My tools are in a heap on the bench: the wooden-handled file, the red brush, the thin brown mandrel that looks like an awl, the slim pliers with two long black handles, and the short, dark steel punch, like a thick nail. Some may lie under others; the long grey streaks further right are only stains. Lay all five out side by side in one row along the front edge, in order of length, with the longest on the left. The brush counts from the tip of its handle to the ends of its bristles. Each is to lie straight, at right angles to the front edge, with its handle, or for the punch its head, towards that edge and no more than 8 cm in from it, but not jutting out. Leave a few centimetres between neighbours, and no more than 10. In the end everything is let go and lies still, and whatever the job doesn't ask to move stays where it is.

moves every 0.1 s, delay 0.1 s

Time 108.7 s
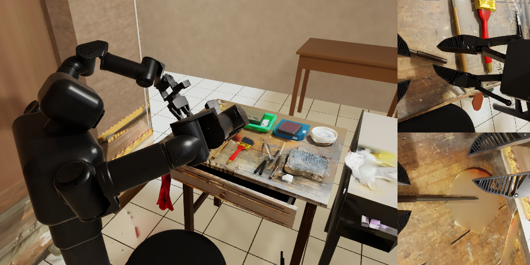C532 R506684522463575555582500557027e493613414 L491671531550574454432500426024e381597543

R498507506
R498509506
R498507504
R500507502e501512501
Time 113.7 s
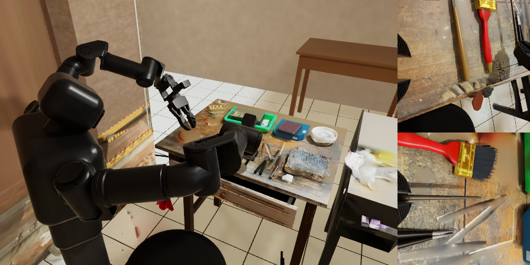C532 R553684492533574558587499451009e501613384 L491671531550574454432500426024e381597543

R499504498
R499503499
R499503500
R499503500
R499503499
R499503499
R499503500
R499503500
R499503499
R499503500
R499502500
R499502500
R500502500
R500502500
R499502500
R499503500
R499503500
R499503500
R499502500
R499502500
R499502500
R499502500
R499502500
R499502500
R499502500
hold
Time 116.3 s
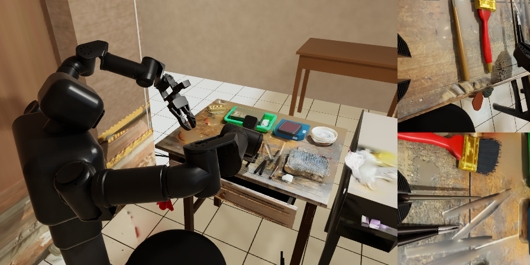C532 R553686491534575557586500449009e501613384 L491671531550574454432500426024e381597543

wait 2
R499506500
R500512500
R500511499
R500509500
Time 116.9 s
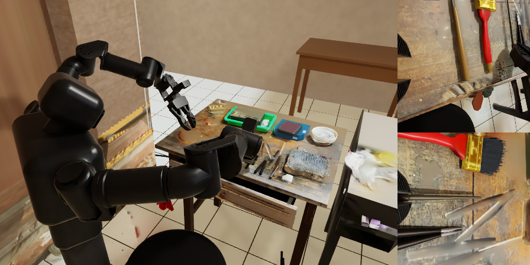C532 R553689491534575557586500450009e501614384 L491671531550574454432500426024e381597543

R501508500
R501507499500500500516
R501503499500500500516
R500502499499500500513
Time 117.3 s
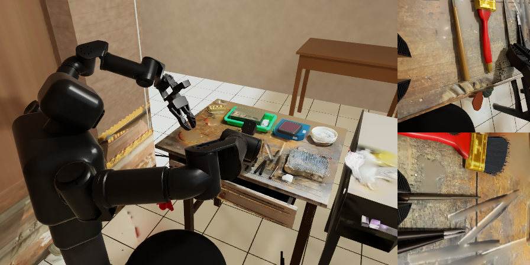C532 R553691491534574558586500450014e501615384 L491671531550574454432500426024e381597543

R500502498499500500506
R500502498
R500502498
R500501498
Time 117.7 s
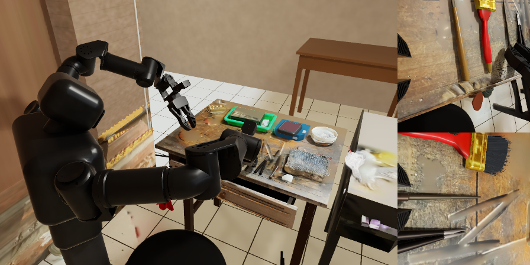C532 R553691491534574558586500450024e501615384 L491671531550574454432500426024e381597543

R500501498
R500492499
R500482499
R496462496498501501512
R491448492496501503512
R488438490495500503523
